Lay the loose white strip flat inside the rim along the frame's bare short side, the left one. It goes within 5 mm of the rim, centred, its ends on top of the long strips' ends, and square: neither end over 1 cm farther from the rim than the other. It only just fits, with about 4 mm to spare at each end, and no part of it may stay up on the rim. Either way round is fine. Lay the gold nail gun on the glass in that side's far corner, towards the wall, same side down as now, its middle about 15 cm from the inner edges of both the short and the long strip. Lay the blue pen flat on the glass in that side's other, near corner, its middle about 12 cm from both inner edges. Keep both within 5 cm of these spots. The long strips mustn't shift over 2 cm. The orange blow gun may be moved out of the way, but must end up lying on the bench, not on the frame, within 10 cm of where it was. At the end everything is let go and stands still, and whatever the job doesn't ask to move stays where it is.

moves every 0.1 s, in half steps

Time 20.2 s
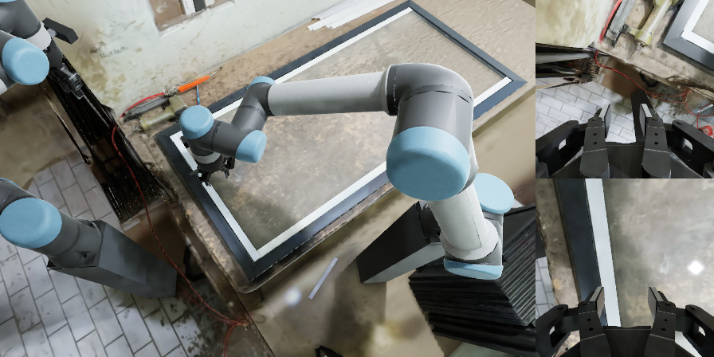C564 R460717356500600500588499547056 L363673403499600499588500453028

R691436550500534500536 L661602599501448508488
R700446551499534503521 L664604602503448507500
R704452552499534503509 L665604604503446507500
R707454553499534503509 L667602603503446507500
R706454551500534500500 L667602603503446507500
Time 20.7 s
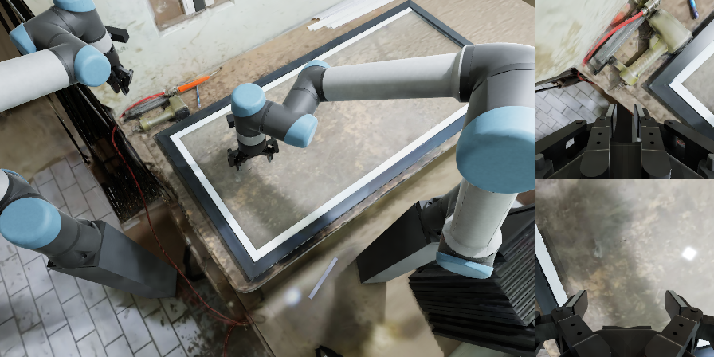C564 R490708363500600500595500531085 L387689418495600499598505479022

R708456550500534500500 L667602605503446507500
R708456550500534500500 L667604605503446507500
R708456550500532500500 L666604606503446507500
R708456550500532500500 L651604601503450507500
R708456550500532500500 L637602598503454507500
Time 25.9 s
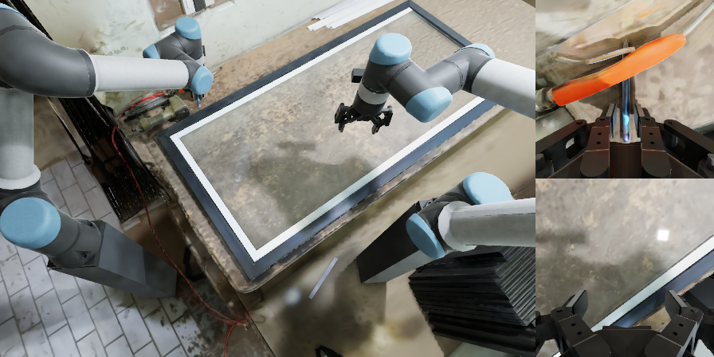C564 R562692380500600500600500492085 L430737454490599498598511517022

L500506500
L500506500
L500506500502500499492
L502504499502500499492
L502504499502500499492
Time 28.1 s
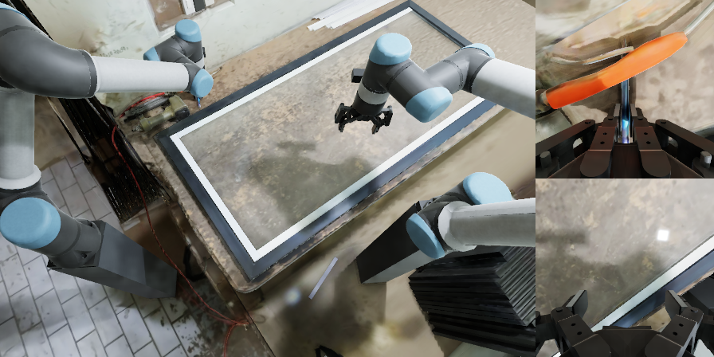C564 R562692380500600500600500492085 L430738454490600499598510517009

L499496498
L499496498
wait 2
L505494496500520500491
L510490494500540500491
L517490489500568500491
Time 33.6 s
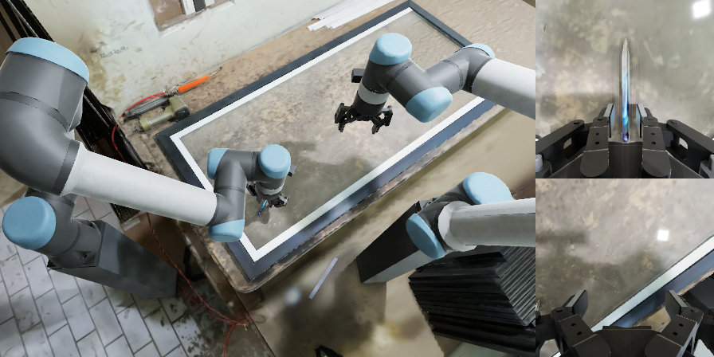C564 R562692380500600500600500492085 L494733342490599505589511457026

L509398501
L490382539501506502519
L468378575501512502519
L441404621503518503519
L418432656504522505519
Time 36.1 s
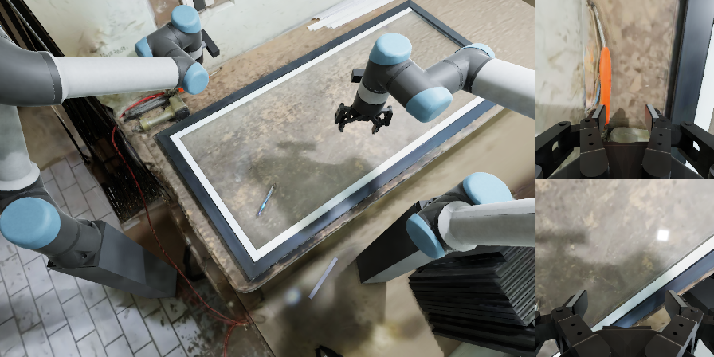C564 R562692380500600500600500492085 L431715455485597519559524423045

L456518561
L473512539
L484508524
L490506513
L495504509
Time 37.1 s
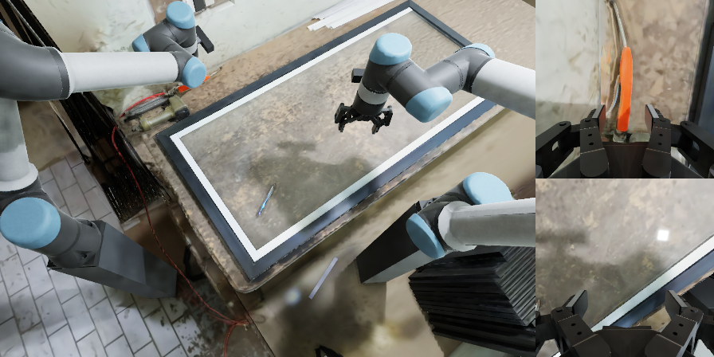C564 R562692380500600500600500492085 L426718462485597519559524423045

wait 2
L507508506497502499500
L513516512
L526536528497504497500
L539554543494506496500
L538564545494506496500
L534568542494506496500
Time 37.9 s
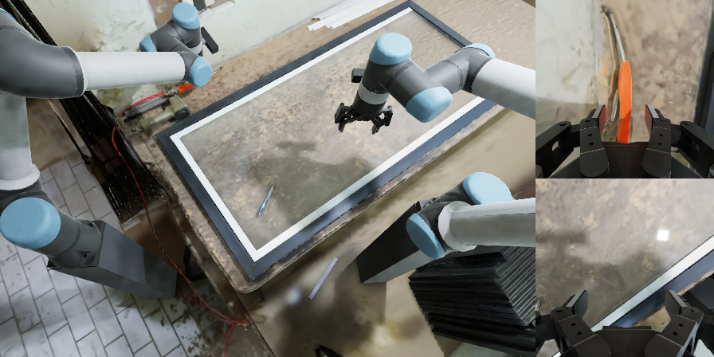C564 R562692380500600500600500492085 L430723466487598517558522421045

L522568534497504497500
L512566525
L505558517
L501554513
L499538509
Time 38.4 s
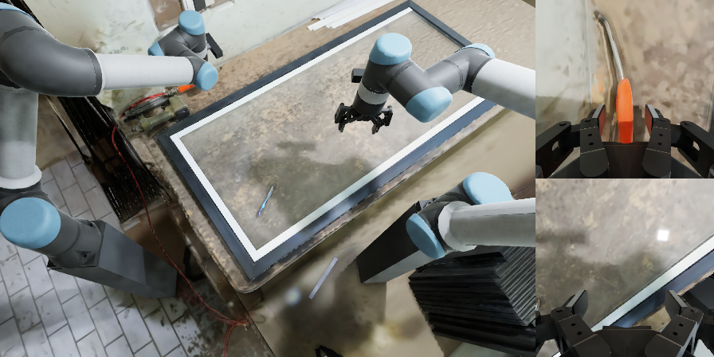C564 R562692380500600500600500492085 L432732470488598517557521420045

L500526504
L499514503500500500460
L500508500500500500460
L500504500500500500460
hold
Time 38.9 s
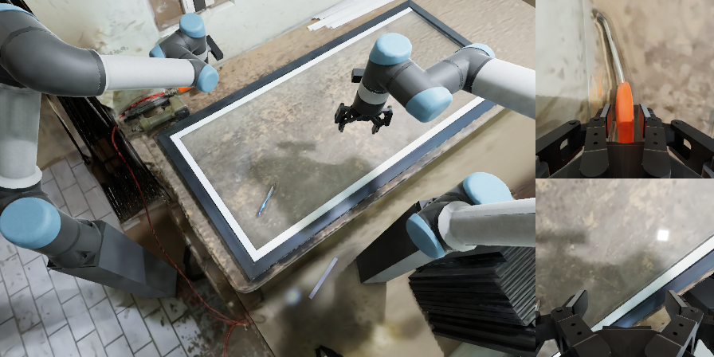C564 R562692380500600500600500492085 L432735471488598517557521420027

L499502498500500500469
L499502498500500500476
L499502498500500500476
L499502498498500501476
hold
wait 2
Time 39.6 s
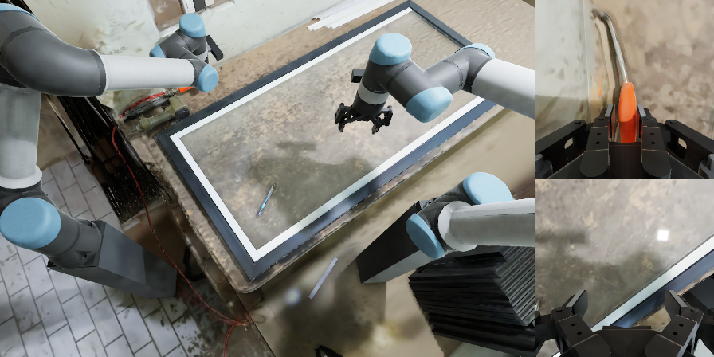C564 R562692380500600500600500492085 L432735471488598517557521420024

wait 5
L499486498
L499472498
L515454500499498498490
L531436503501496497490
L569442500506488493490
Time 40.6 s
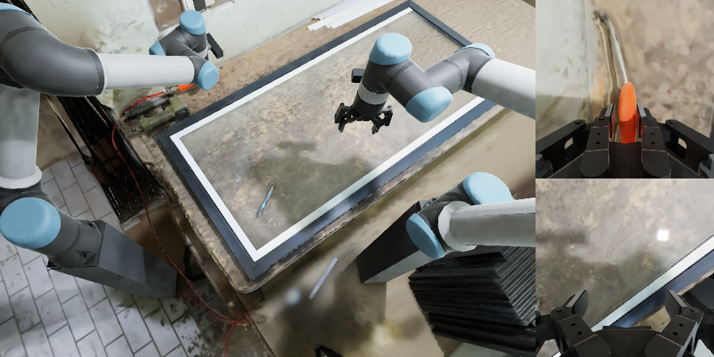C564 R562692380500600500600500492085 L433732470487598516557520421024

L602452498507482491490
L611478486511478489490
L609500476510474487490
L585522475509480490490
L561536480506486493490
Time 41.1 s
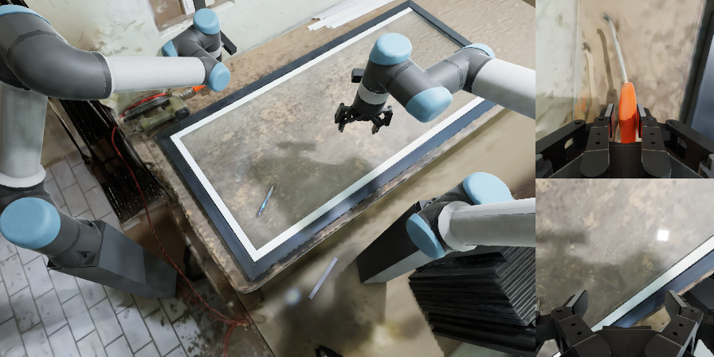C564 R562692380500600500600500492085 L446730468490598519566520428024

L538542487505492496490
L522546491
L513536495
L507524495
L505514496
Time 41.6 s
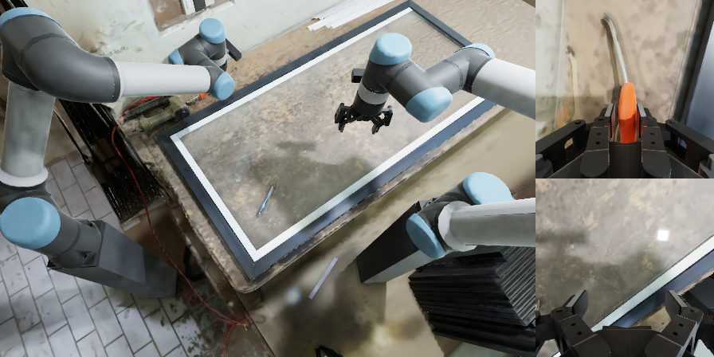C564 R562692380500600500600500492085 L450735467491598520569521430024

L505506496
L503502497
L503500497
L504500499
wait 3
L500498500500500500516
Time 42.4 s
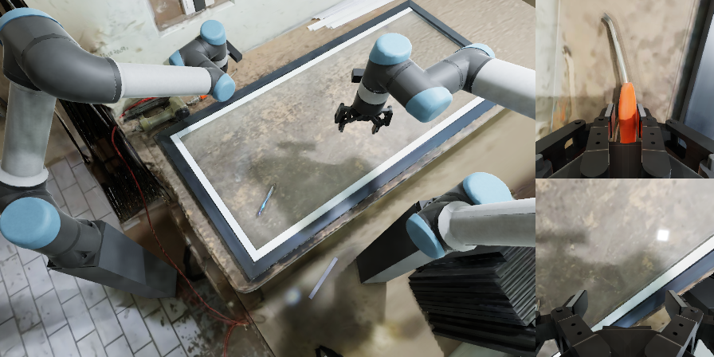C564 R562692380500600500600500492085 L450736467491598520569521430024

L500498500500500500516
L500498500500500500516
L500496500500500500516
L501484497500500500513
L502472495
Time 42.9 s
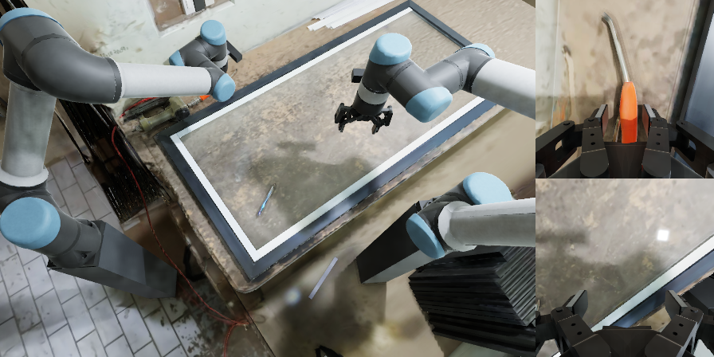C564 R562692380500600500600500492085 L450736467491598520568521430039

L504436488
L508402482
L478384457497504497511
L449376432492506497511
L405402409487510494511
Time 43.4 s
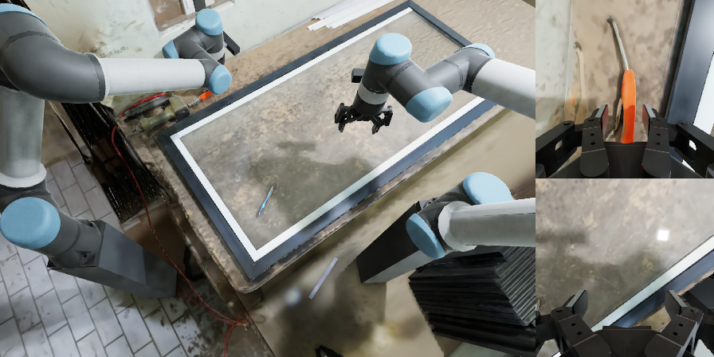C564 R562692380500600500600500492085 L448723462491598519568519429044

L370432393484514493511
L344460382482514492500
L330478377479516491500
L324486375479516491500
L322492373479516491500
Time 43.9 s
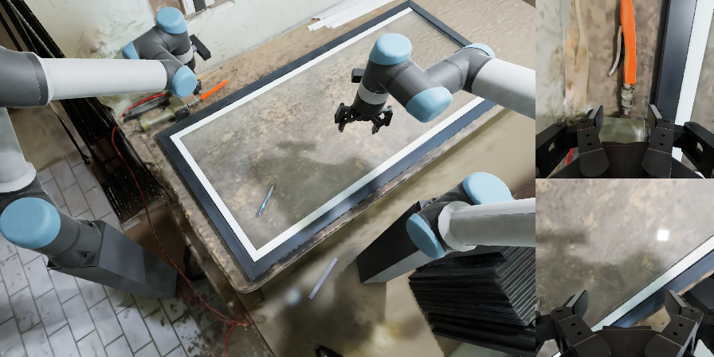C564 R562692380500600500600500492085 L429717447495599510563511423050

L334494382480516493500
L344494390482514492500
L377496414487512494500
L404496433490508496500
L437496456494506496500
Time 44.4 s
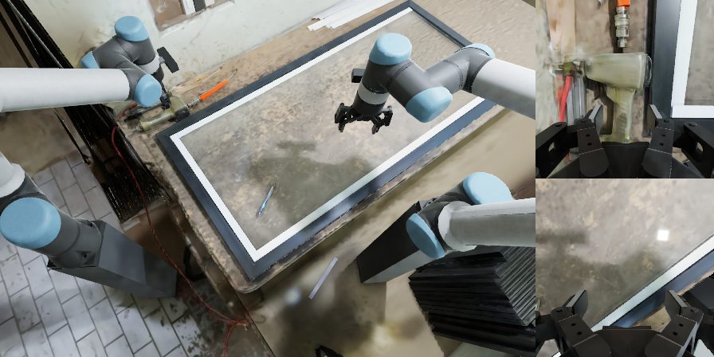C564 R562692380500600500600500492085 L405717430499600501557501418050

L462498474
L480498487
L489498494
L492498497
L495498498
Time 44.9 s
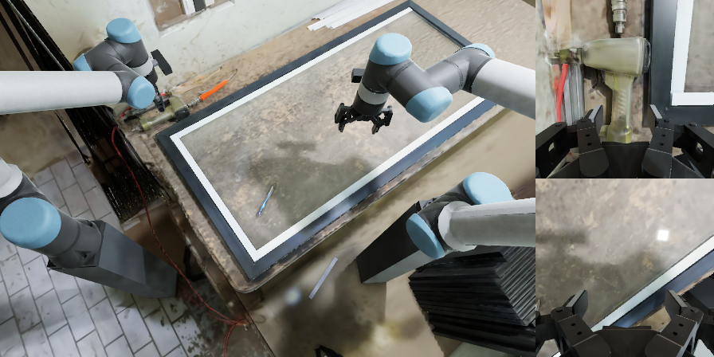C564 R562692380500600500600500492085 L402717427500600500556500417050

L496498500
hold
hold
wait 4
L500510500
L498522501500504500500
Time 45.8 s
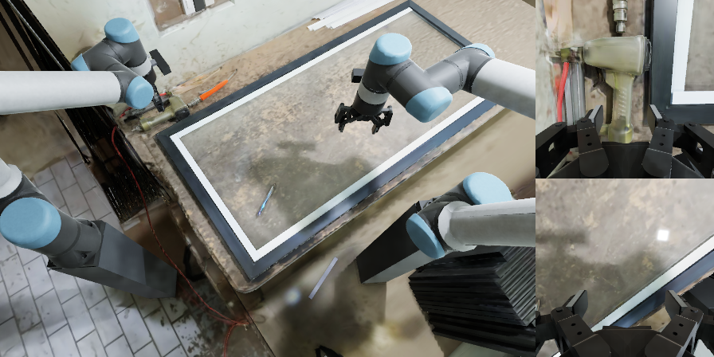C564 R562692380500600500600500492085 L401716427500600500556500417050

L494546500500508500500
L490566502498512501500
L489574500498510501500
L491574499498508501500
L493572499
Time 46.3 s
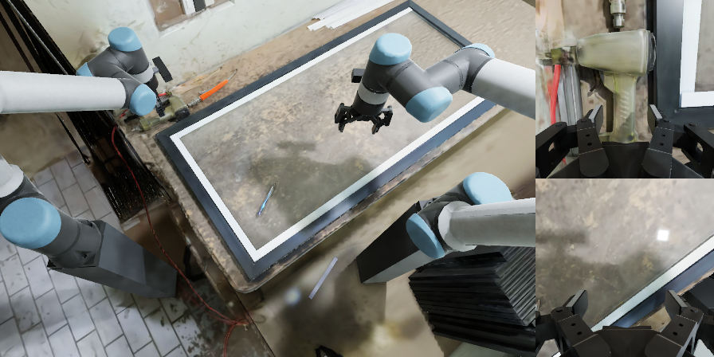C564 R562692380500600500600500492085 L400724428501600500552499415050

L495568498
L497562499
L497556499
L499542498
L499530498
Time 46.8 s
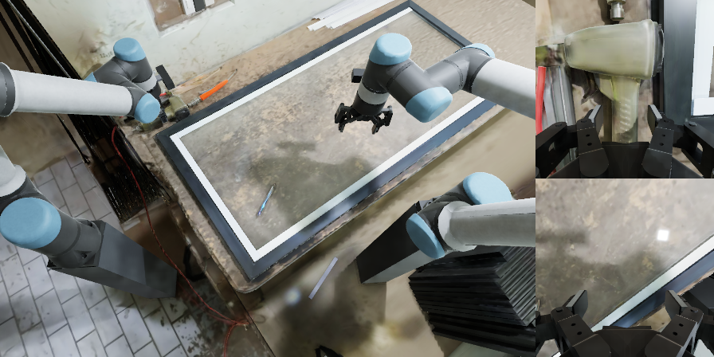C564 R562692380500600500600500492085 L400733428501600500552499414050

L499518498498500501460
L499510498498500501460
L499506498499500503460
L497504499
L497500499501500502463
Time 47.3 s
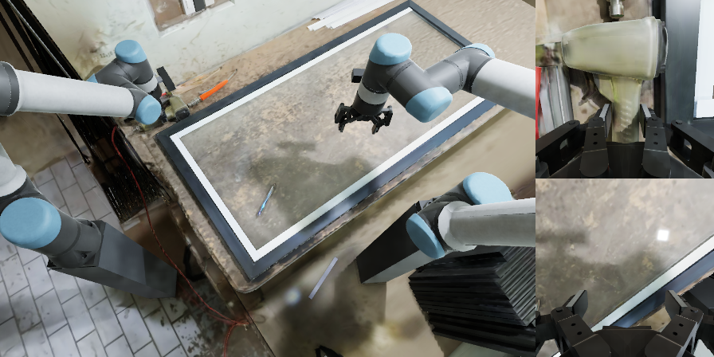C564 R562692380500600500600500492085 L400734428500600499552499414032

L499496498500500500468
L499494498500500500468
L499494498500500500468
L499494498
L499494498
L499494498
L499494498
L500494500
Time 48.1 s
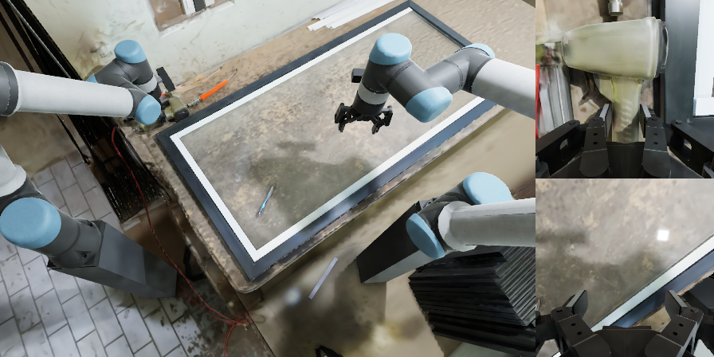C564 R562692380500600500600500492085 L400734427500600499552499414032

L501494502
L501496504
L503498503
L501498504
L503486501
L503474501
L509458494
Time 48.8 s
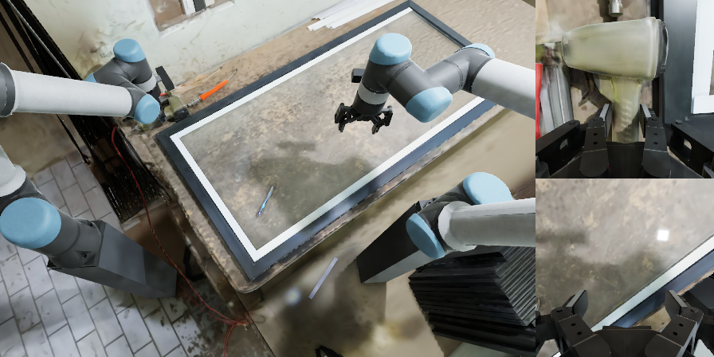C564 R562692380500600500600500492085 L400732427500600499552499414032

L513444488
L530438467
L544436448
L562440434
L573446425
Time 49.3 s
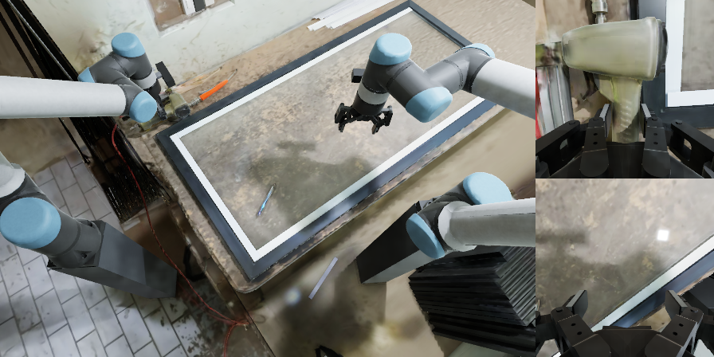C564 R562692380500600500600500492085 L404723422500600499552499414032

L605458423
L631470424
L662482426
L684490428
L700494430
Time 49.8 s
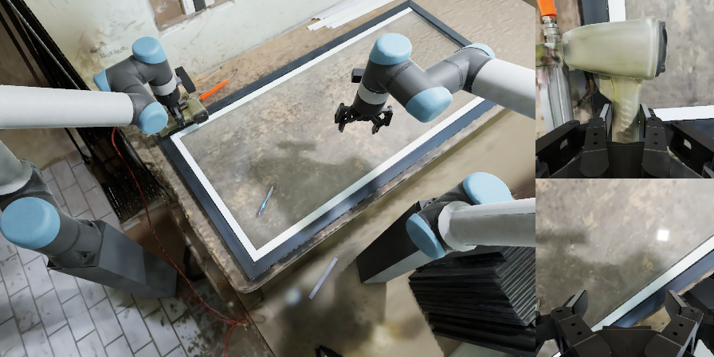C564 R562692380500600500600500492085 L424719411500600499552499414032

L709500431
L714502431
L716504430
L704508435
L693512438
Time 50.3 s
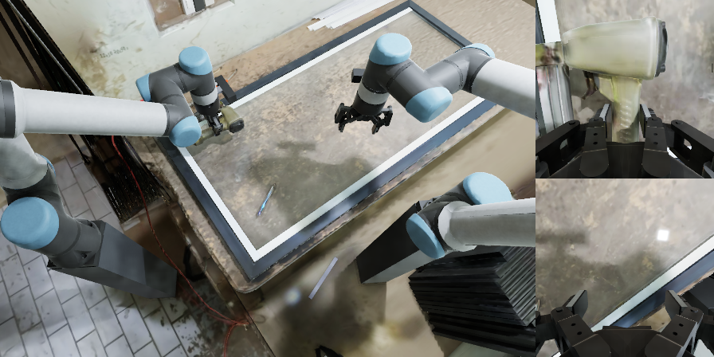C564 R562692380500600500600500492085 L453718402501600500552499414032

L656520448
L624528459
L591536468
L566542478
L549548482
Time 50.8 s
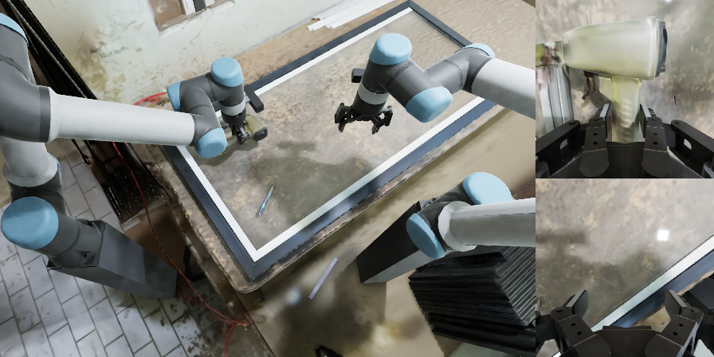C564 R562692380500600500600500492085 L473722395500600499552499414032

L540552486
L530550490
L525548492
L519538493
L513526495
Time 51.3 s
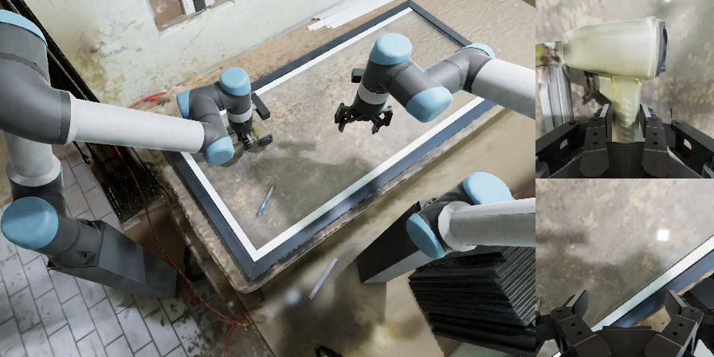C564 R562692380500600500600500492085 L477728394500600499552499414032

L509518496
L506512498
L506508498
L504506499
L504506499
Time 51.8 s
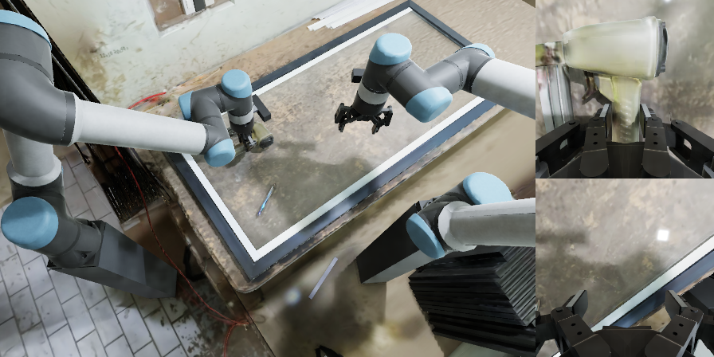C564 R562692380500600500600500492085 L478730393500600499552499414032

L502504499
hold
hold
hold
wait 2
L501498502500500500524
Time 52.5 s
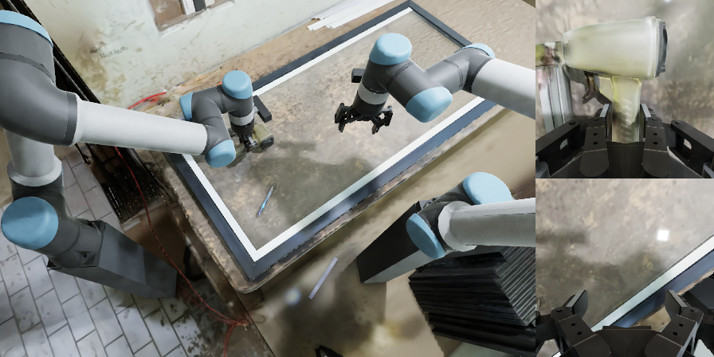C564 R562692380500600500600500492085 L478730393500600499552499414032

L501498502500500500524
L501496502500500500524
L500498500500500500524
L498484501500500500520
L497470499
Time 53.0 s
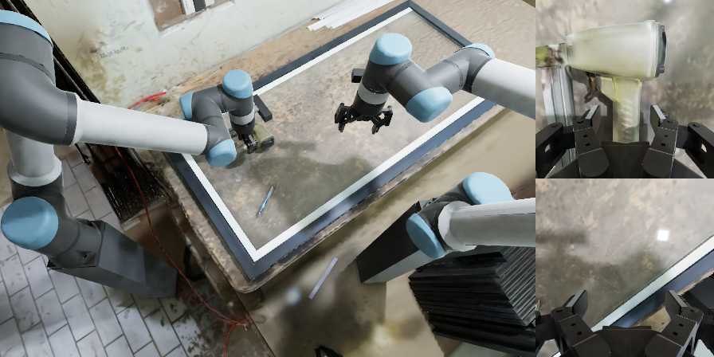C564 R562692380500600500600500492085 L479729393501600500552499414056

L492426497
L490388496
L451372468501500502529
L413370440501500502529
L371392410499500503529
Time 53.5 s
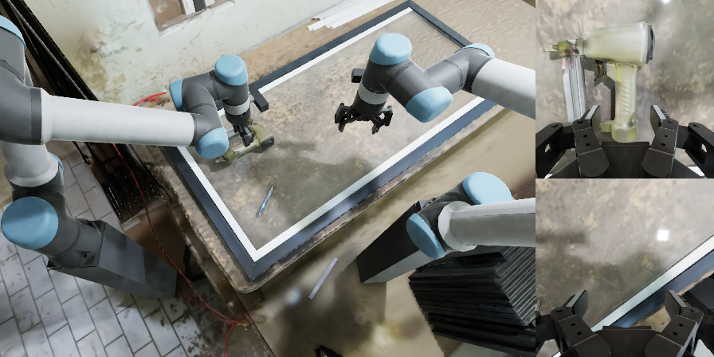C564 R562692380500600500600500492085 L475714391501600500552500414063

L340416387499500503529
L320438374499500503516
L310452365
L305460363
L300462363
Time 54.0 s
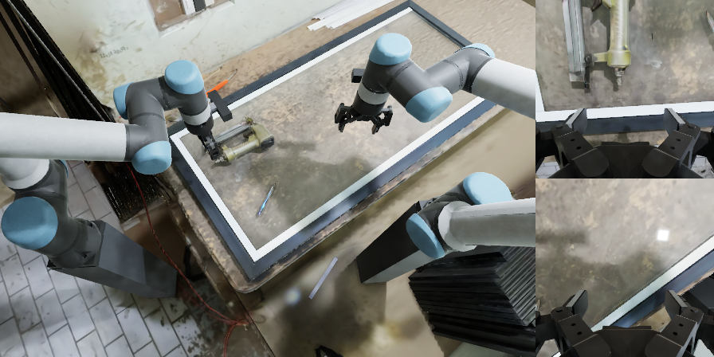C564 R562692380500600500600500492085 L452703374500600500552500414085

L310468370
L320472379
L353480402
L385488423
L422496450
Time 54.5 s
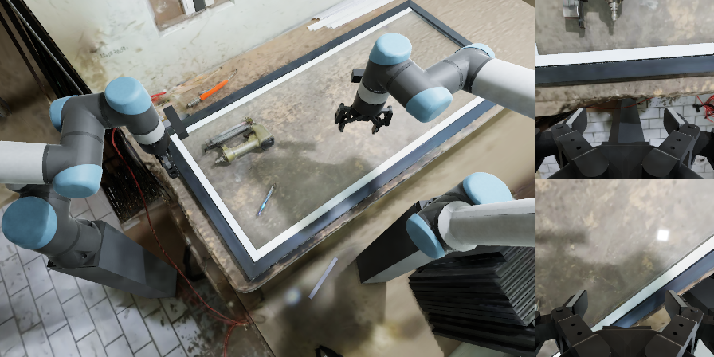C564 R562692380500600500600500492085 L426697356501600500552500414085

L451500470
L472504483
L482506492
L487508494
L490508496
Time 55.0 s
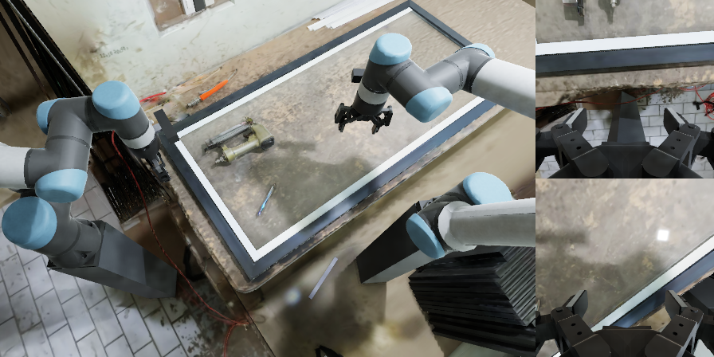C564 R562692380500600500600500492085 L422696353500600500552500414085

L492508497
L495506498
L497504499
hold
hold
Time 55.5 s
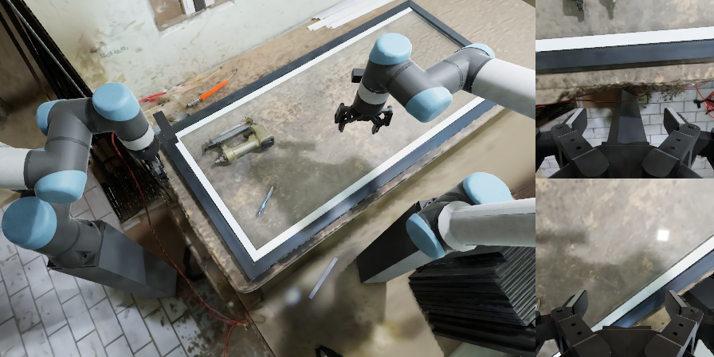C564 R562692380500600500600500492085 L421697353499600500552500414085

hold
hold
hold
hold
hold
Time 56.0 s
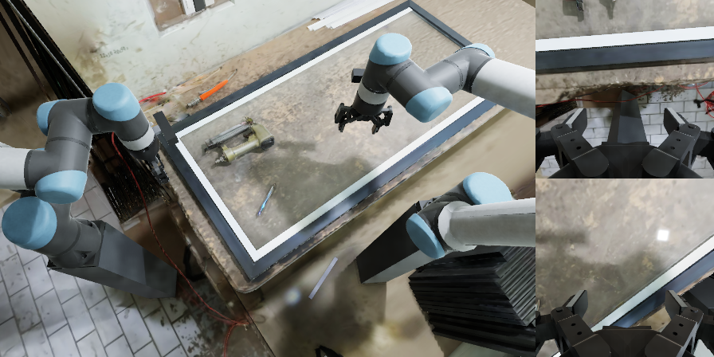C564 R562692380500600500600500492085 L421698353499600500552500414085

hold
hold
hold
hold
hold
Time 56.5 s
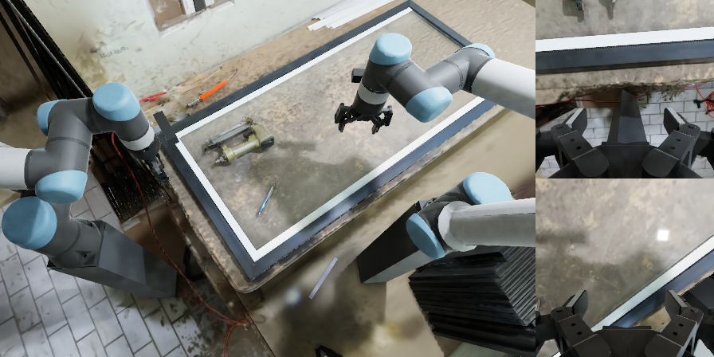C564 R562692380500600500600500492085 L421697353499600500552500414085

done
